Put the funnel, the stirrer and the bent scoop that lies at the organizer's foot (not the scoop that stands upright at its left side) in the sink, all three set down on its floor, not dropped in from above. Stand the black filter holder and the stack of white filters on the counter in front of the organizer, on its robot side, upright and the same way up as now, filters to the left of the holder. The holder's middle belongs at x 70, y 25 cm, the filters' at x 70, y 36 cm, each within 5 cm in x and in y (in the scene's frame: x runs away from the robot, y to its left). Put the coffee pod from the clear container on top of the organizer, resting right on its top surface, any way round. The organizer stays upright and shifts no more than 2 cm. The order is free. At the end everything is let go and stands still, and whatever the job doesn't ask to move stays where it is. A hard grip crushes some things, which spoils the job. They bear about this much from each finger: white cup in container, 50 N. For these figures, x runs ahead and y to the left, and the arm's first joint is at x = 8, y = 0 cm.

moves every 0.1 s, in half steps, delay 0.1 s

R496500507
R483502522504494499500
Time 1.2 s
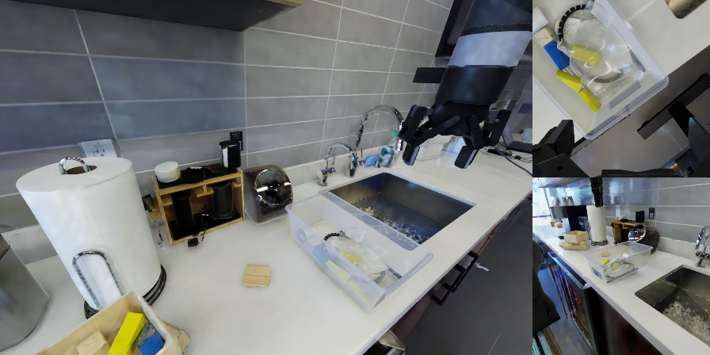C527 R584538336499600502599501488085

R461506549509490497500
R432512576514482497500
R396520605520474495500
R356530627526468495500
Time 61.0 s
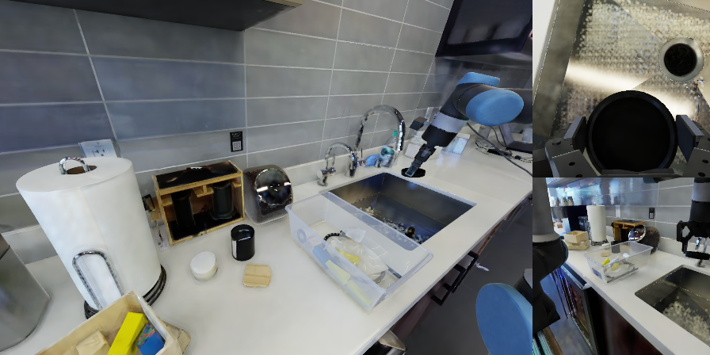C527 R638574408484597518571499571066

R547510466
R523506478
R512502486
R504502490
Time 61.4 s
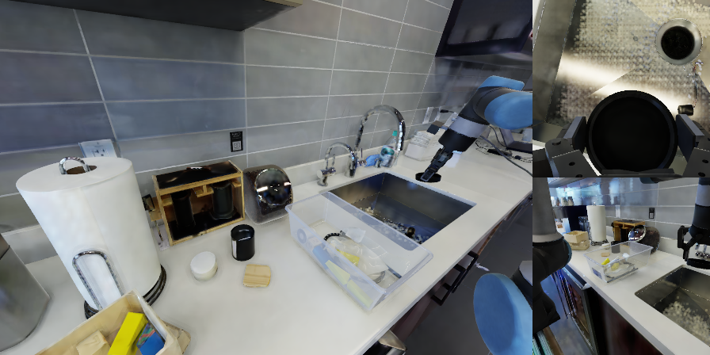C527 R646576404483597517571500570066

R502500493
R500500494
R499500496
hold
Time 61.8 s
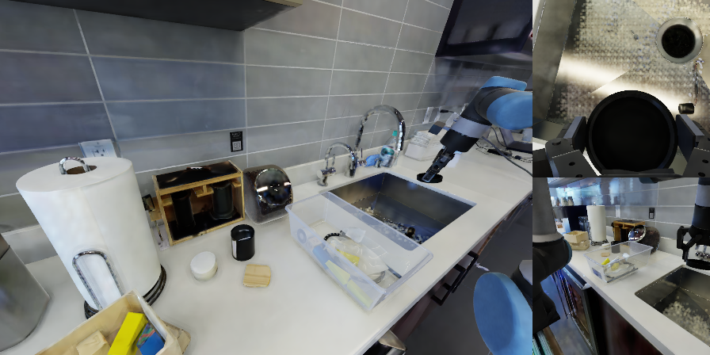C527 R646576403483597517571500570066

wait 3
R501510507
R507534524501496501490
R515574550503490506490
R520624575504482507490
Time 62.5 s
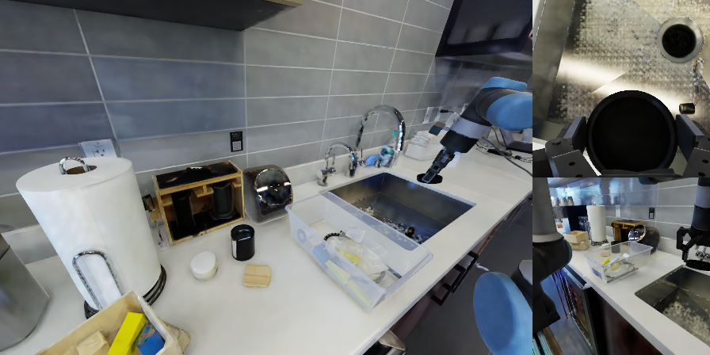C527 R646577403482597517571501571066

R525674598505474511490
R526722611508470514490
R521684588508476511490
R517712584510474513490
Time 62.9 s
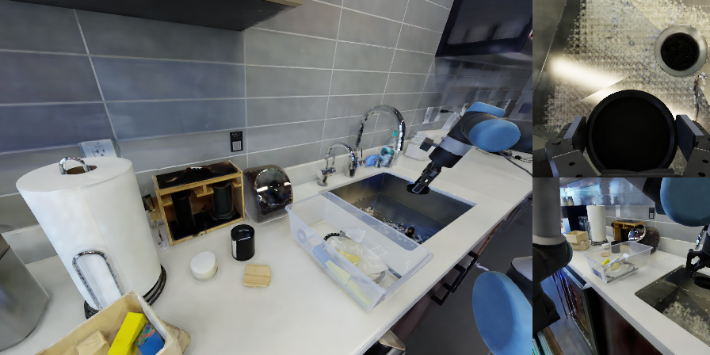C527 R649595413476596517564502577066

R510734574511472514490
R504762565512470516490
R502712548511476512490
R495716535511476512490
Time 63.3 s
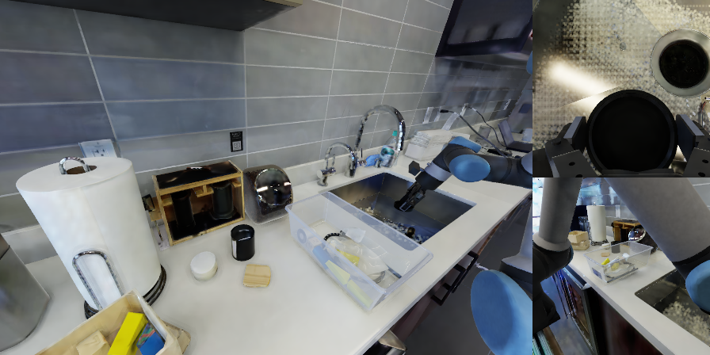C527 R650622422469593517555503584066

R490702521511478512490
R487688512510480510490
R487654507508484509490
R493608504506488506490
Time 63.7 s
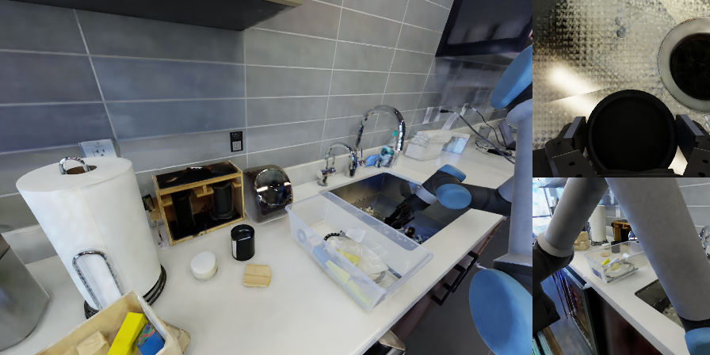C527 R649646425463591518546501589066

R496566504506492503490
R500536503
R501518504
R501510504
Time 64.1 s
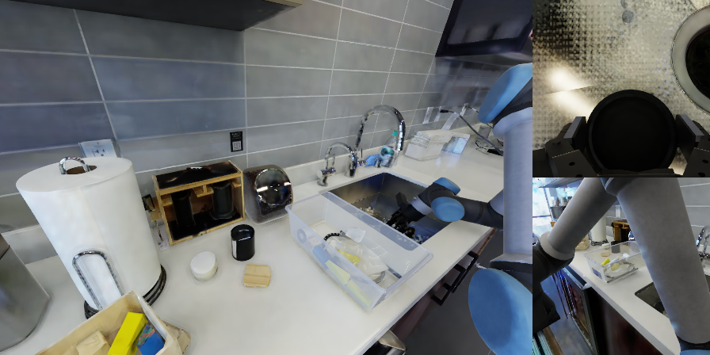C527 R648656425460590519543500590066

R503506503
R503504503
R503502503
hold
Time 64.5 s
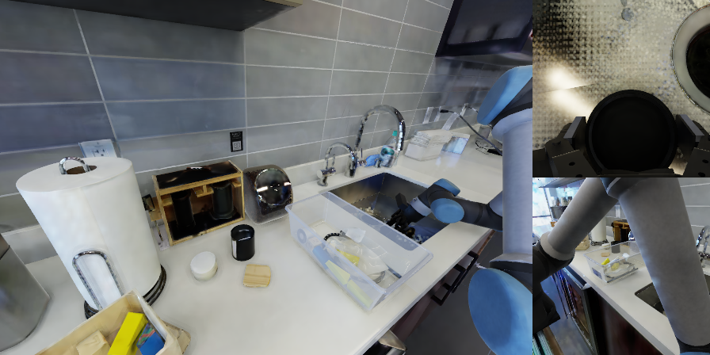C527 R648657425460590519542500591066

hold
hold
hold
hold
R499500499497502500519
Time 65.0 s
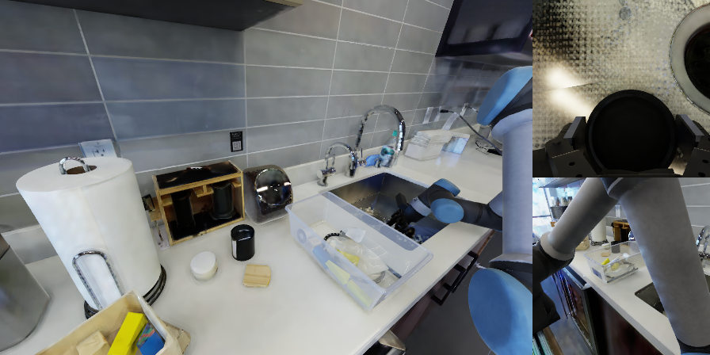C527 R648657426460590519542499591066

R499500499497502500519
R499500499497502500519
R499498499500500500519
R499498501500500500519
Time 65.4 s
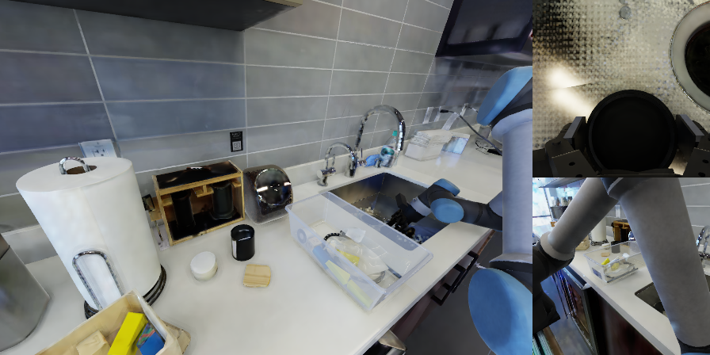C527 R648657425460590519543500590073

R499498501501498499505
hold
hold
hold
hold
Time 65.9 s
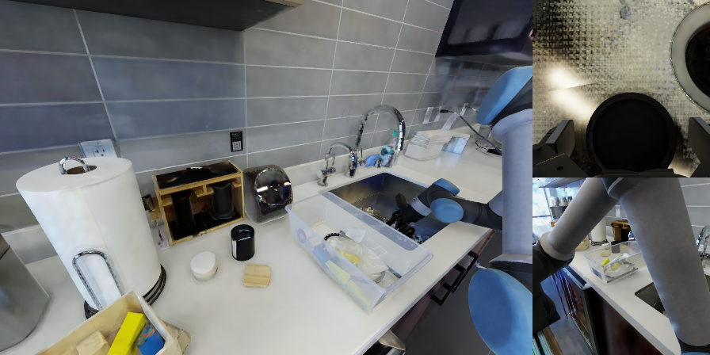C527 R648657425460590519543500590085

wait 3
R507462493
R514424489
R513382479496510498500
R509354472493518493500
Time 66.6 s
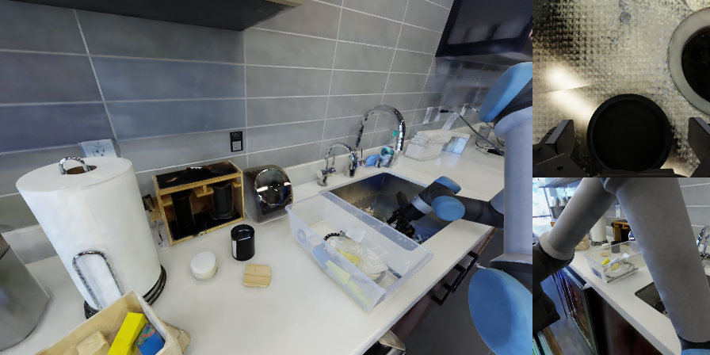C527 R648653425461590519542499591085

R499334465489528488500
R490324457488536484500
R488364464489530486500
R481362460489532486500
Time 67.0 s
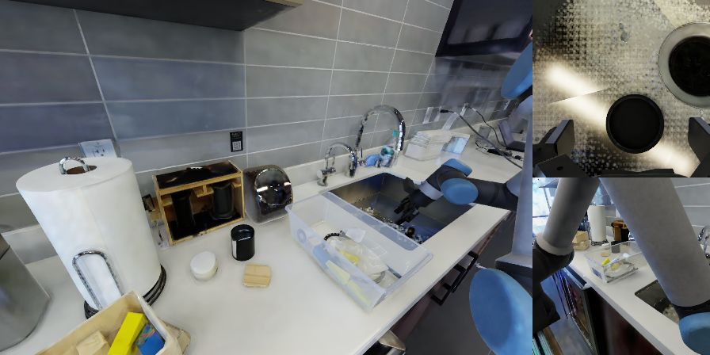C527 R649637423465592519549500587085

R477360459488534484500
R461350451486538483500
R447340445486540483500
R456376454489532486490
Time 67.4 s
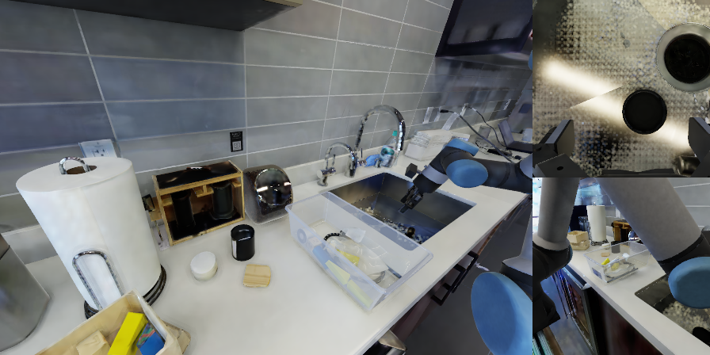C527 R646617417475595519562500578085

R437382449494522494490
R422386445501512501490
R398386437507506507490
R381386431510502510488
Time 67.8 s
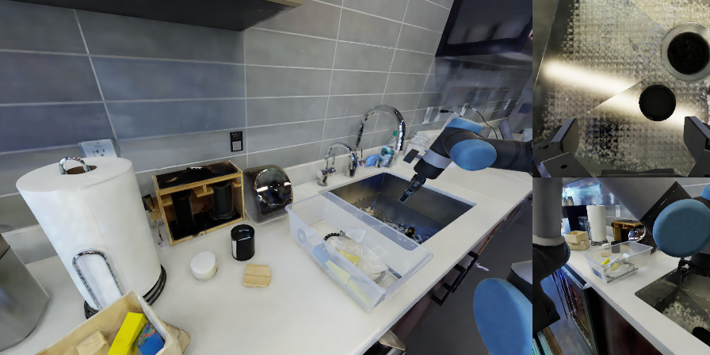C527 R639601412481596519570500571077

R402414444507500510483
R395418443507498510483
R388416441508498511483
R375408434508498511479
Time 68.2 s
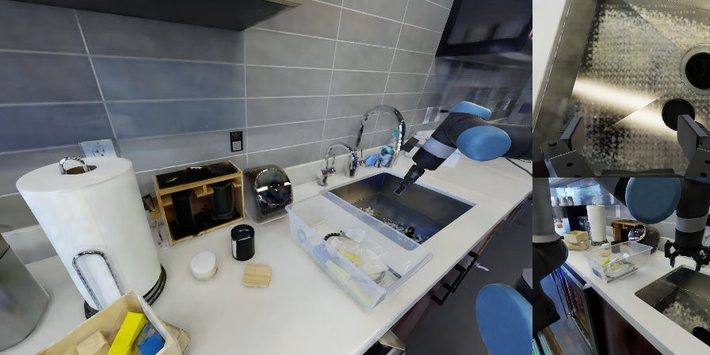C527 R626589405478595523570499571065

R363400429510498513488
R392424443507498510482
R389422443508498511482
R387420440508498511488
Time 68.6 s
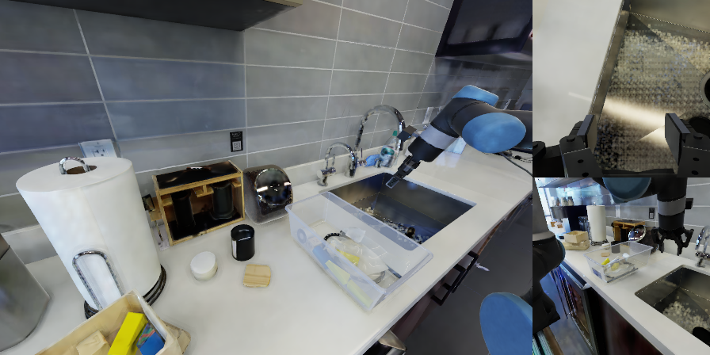C527 R613579398474593526569499572052

R409436451505500509491
R434454463504500507500
R461474477
R480490488
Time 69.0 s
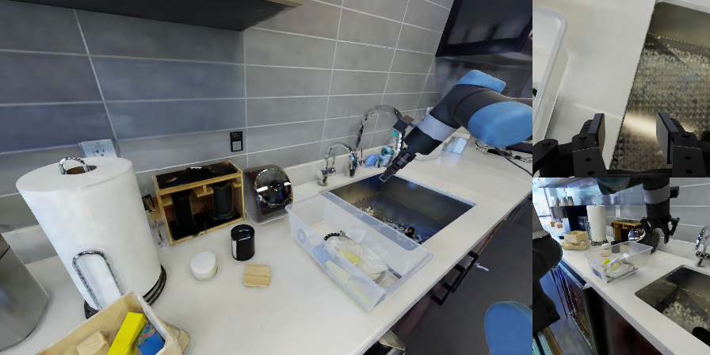C527 R601570392470591529569499572040

R490498493
R494502497
R497502497
hold
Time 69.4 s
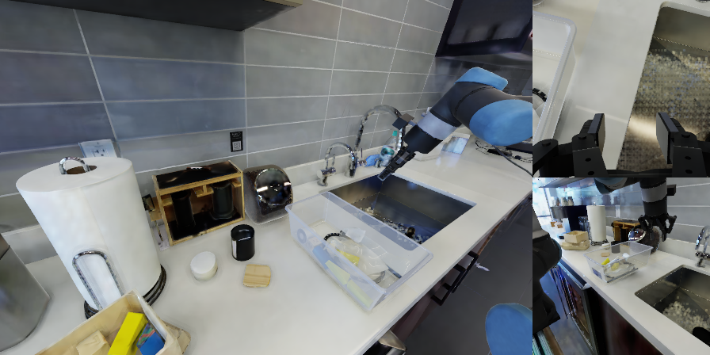C527 R599568391469591530569500572040

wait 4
R494496508500498500500
R471486525500492500500
R432472551500484500500
R381454578503474500500
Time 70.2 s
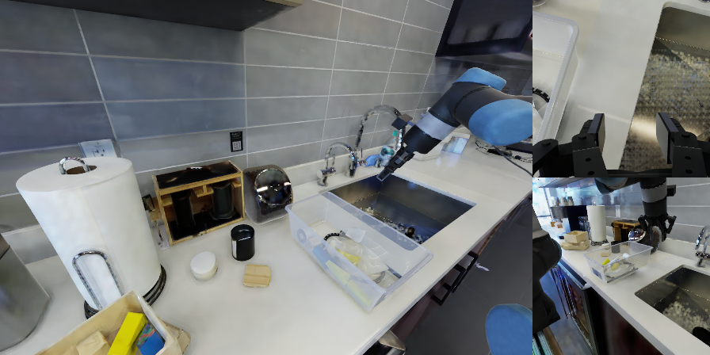C527 R598568391469591529568501573040

R324440602503466500500
R263430614504458502500
R299444591501464501500
R252444585501460501500
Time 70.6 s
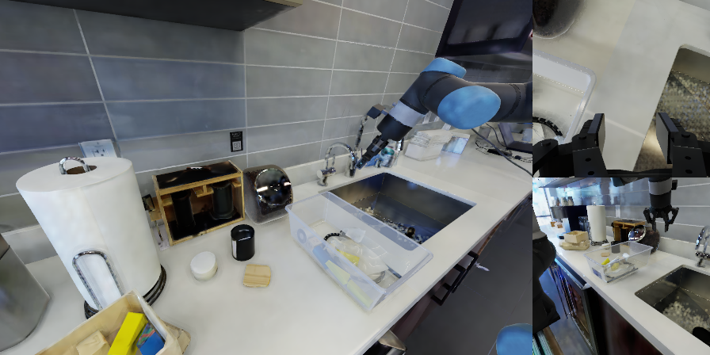C527 R580562402465590525559500581040

R311462557501470501500
R253460552501464501500
R195464535503456503500
R242472523503464503500
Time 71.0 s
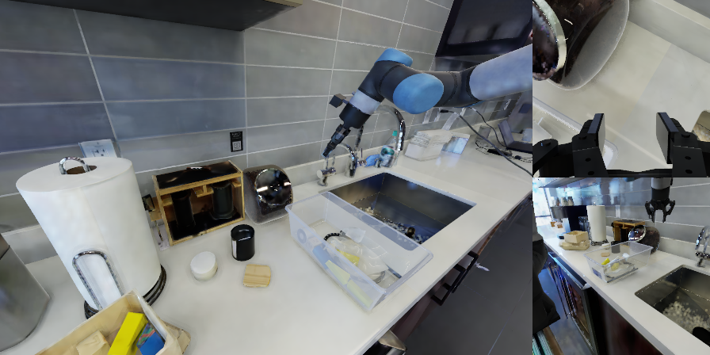C527 R553557410461590520546500589040

R190476501503458503500
R268484492501468501500
R223488466501464501500
R290492469501472501500
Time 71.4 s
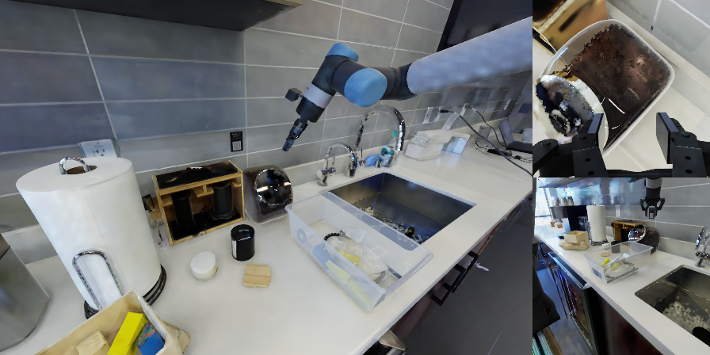C527 R520554411457589514531500595040

R248498443501468501500
R227502418500466503500
R278504428501472501500
R277506412500472503500
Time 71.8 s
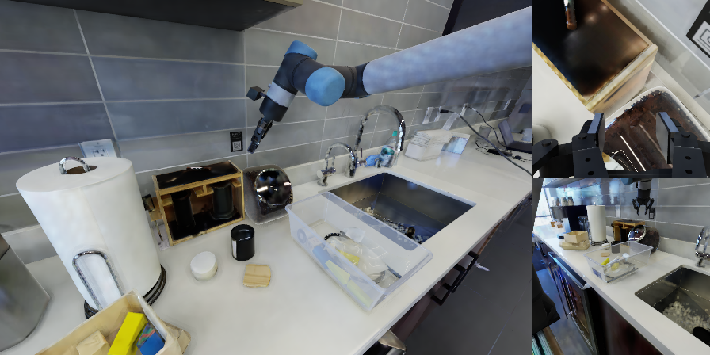C527 R491553405455589508518500598040

R302508413501474501500
R339508422501480501500
R385506444501486501500
R430504465501492501500
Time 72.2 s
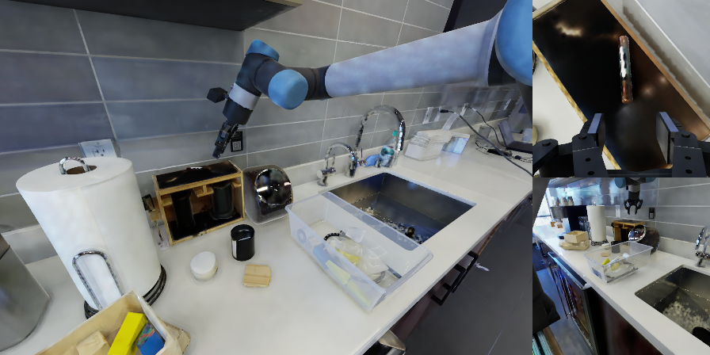C527 R467554395453588503507500600040

R461502482
R480502491
R489500497
R493500501
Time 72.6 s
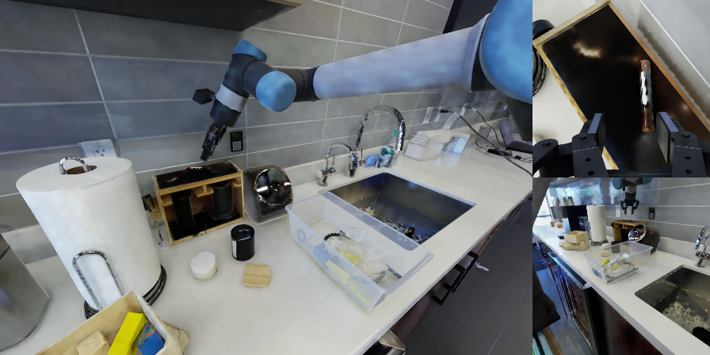C527 R461555392453588502505500600040

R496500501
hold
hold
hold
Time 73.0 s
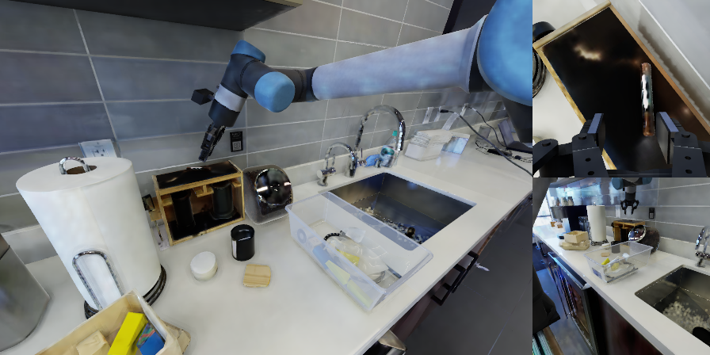C527 R460555392453588502505500600040

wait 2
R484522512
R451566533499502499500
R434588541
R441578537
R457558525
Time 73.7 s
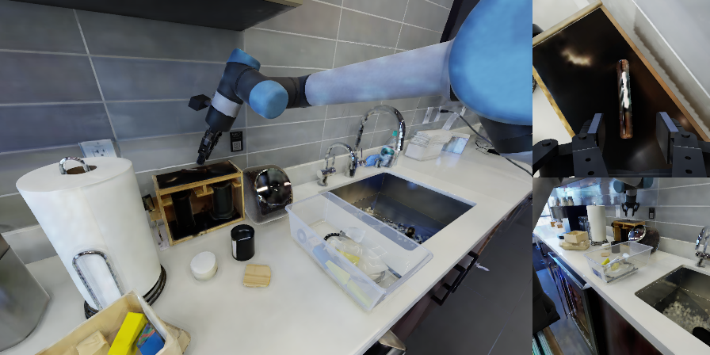C527 R456560395453588502505500600040

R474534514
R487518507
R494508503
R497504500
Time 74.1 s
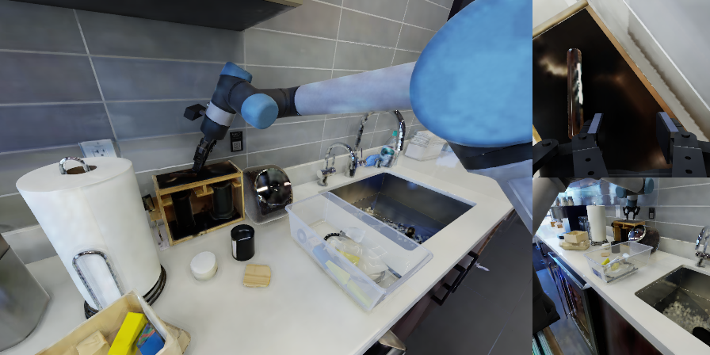C527 R452565397453588502506500600040

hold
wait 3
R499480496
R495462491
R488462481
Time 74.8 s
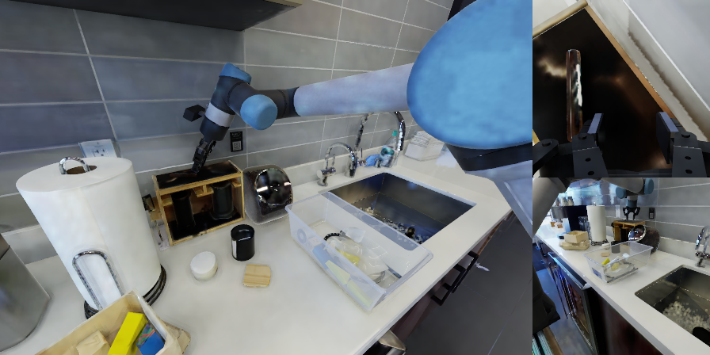C527 R452566397454589502506500600040

R482464476501498501500
R478470468501496501500
R477478467501494501500
R478480468501494501500
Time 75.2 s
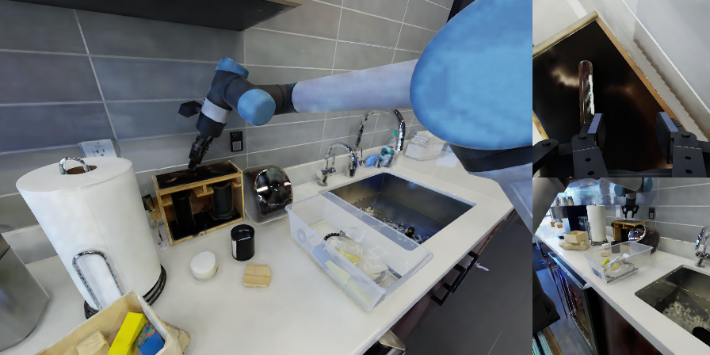C527 R450563395454589502505500600040

R481486471501494501500
R482490473500494500500
R484494474
R483496477
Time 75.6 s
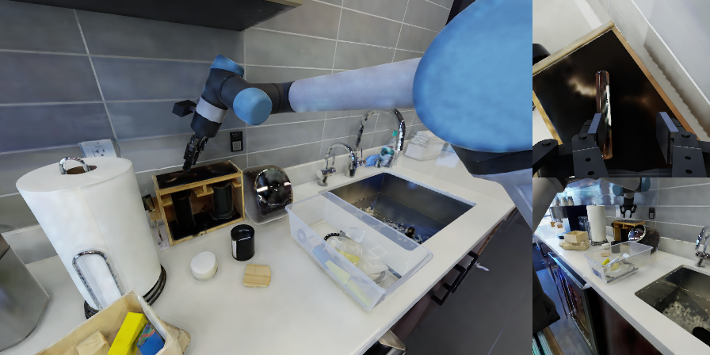C527 R447562391453588501503500600040

R485498478500496500500
R488500481
R489502483500496500500
R489504486
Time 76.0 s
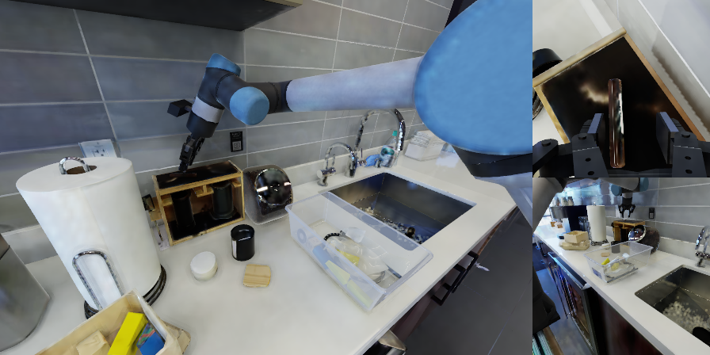C527 R446562389453588500501500600040

R492504489
R493506490
R496508493
R496508496
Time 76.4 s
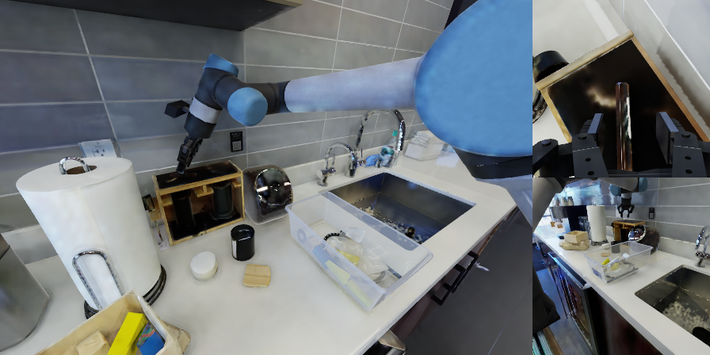C527 R444562387453588500500500600040

R499512496
R499514496
R499514496
R500514497
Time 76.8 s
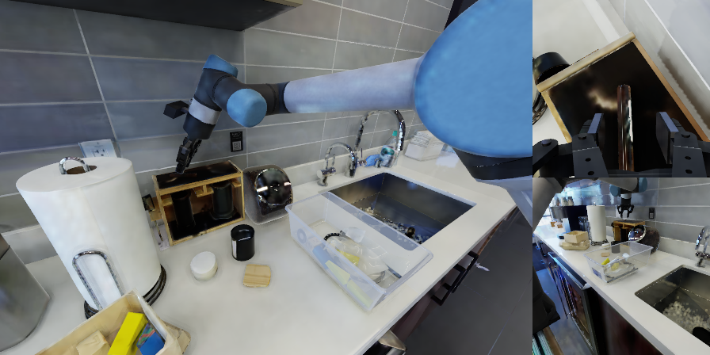C527 R444562387453588500500500600040

R500514497
R502516496
R502516496
R502516496
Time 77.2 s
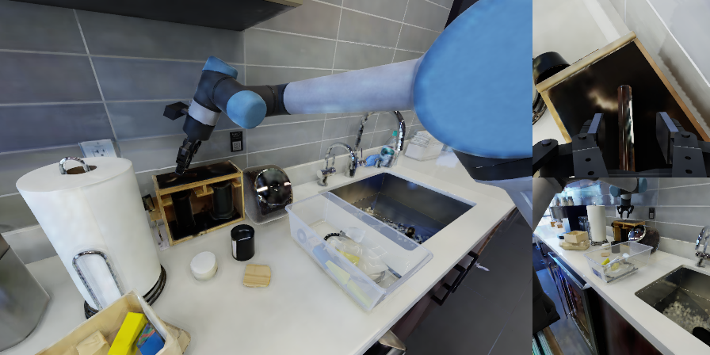C527 R444563387453588500500500600040

R502516496
R502516496
R500516497
R500514497
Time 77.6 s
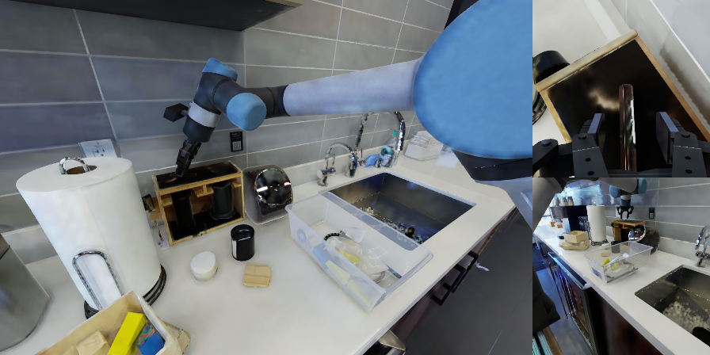C527 R444564386453588500500500600040

R500512497
R500510497
R503508497
R503508497
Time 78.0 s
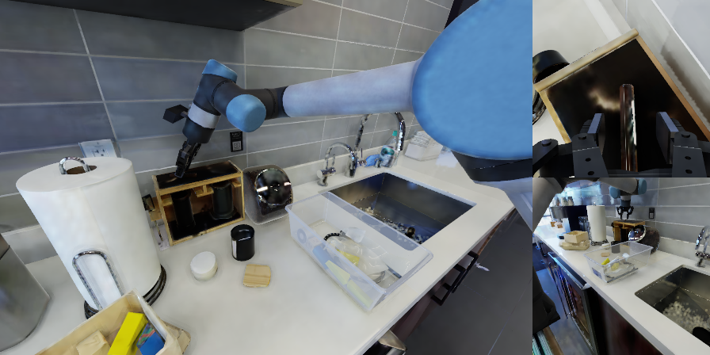C527 R443565386453588500500500600040

R501506499
hold
hold
hold
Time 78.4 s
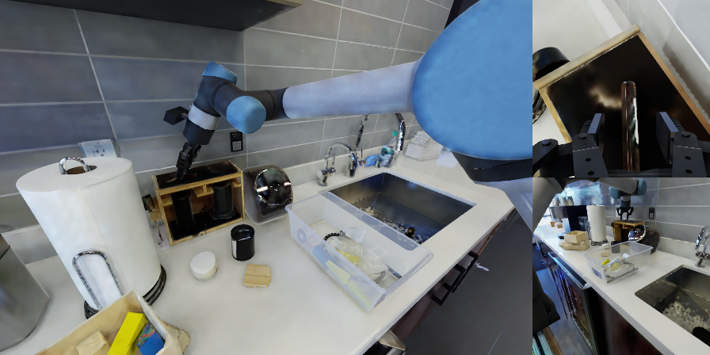C527 R444566386453588500500500600040

hold
R500498500500498500460
R500498500500498500460
R500498500500498500460
hold
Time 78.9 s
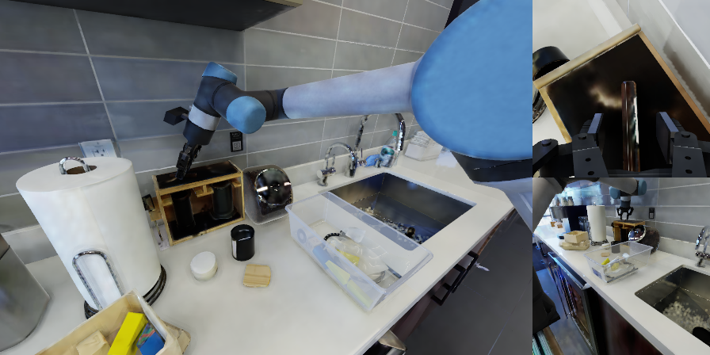C527 R444566386454589500500500600035

R499496501501500501470
R499496501501500501483
R499496501501500501488
R500496500500500500488
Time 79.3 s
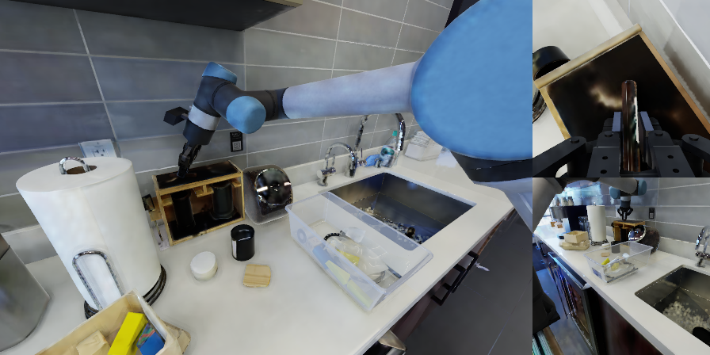C527 R444566386453589500499500600012

R500498500500500500488
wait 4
R507478493
R514456486
R544432471
R574414456
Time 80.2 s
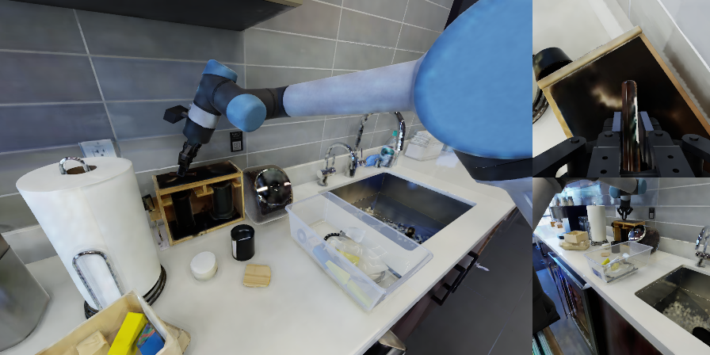C527 R444564385453588500499500600012

R602404444
R620400437
R599424450
R571448465
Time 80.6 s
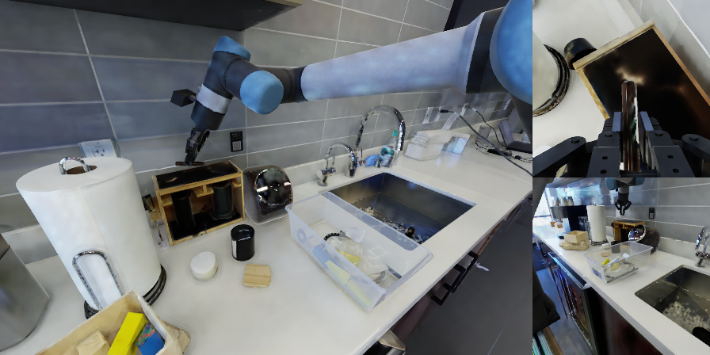C527 R454553380453588500499500600012

R543472478
R523488489
R511496495
R509498497
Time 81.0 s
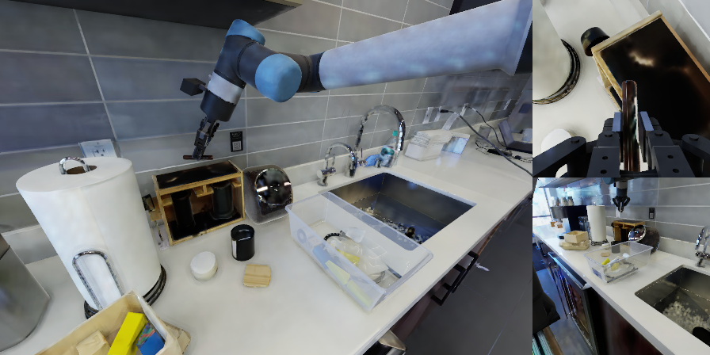C527 R460548376453588500499500600012

R504500499
hold
hold
hold
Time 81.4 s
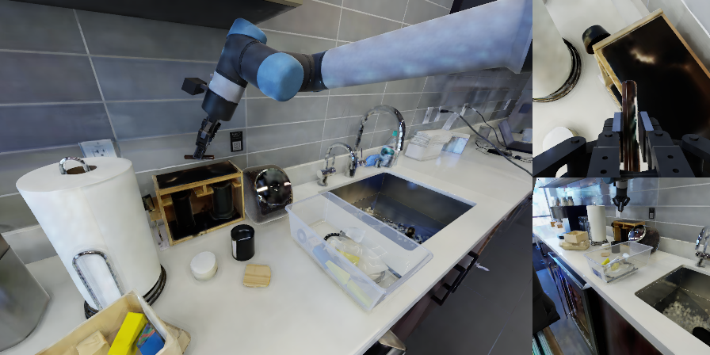C527 R461548376453588500499500600012

hold
R512502513500502500490
R556510546501506499490
R623520593503512494490
R705530641503520492490
R684526623503518492490
R750538645503524489490
